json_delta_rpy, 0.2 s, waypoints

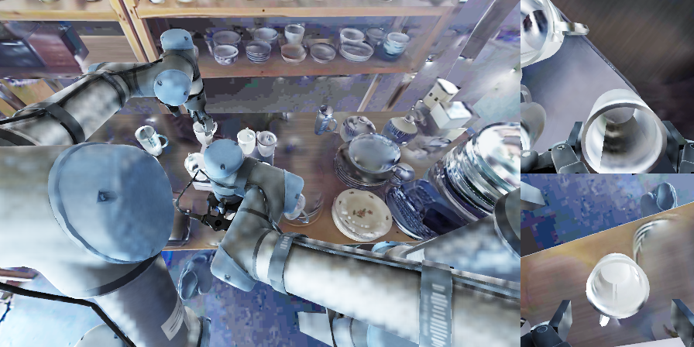R 312 47 130, 0 0 -100, 29 96 0, 85. L 641 171 173, -1 0 -100, 78 63 -1, 68. Camera 69 -3 763, 53 -4 -85, -4 -100 2

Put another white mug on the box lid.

{"right": {"position": {"x": 0.1, "y": -0.3, "z": -6.7}}, "left": {"position": {"x": 0.7, "y": -0.6, "z": -1.8}, "rotation": {"roll": -0.1, "pitch": -0.2, "yaw": 0.0}, "grip": 0.31}}
